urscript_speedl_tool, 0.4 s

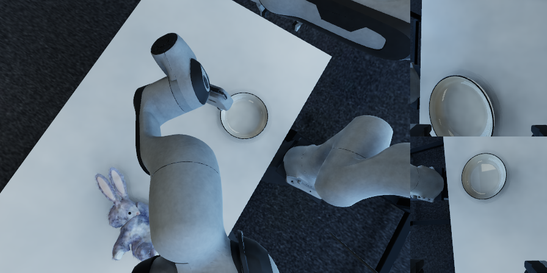R 192 556 382, 23 96 -17, -75 28 60, 78. L 18 754 221, 38 90 -22, -77 44 46, 77. Camera 918, 1 99 14, 100 -1 0

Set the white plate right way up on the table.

speedl(in_tool([0.000, 0.000, 0.000, 0.00, 0.00, 0.00]), a=5) # right
rq_move(0) # right
speedl(in_tool([0.000, -0.001, -0.001, 0.00, 0.00, 0.00]), a=5) # left
rq_move(0) # left
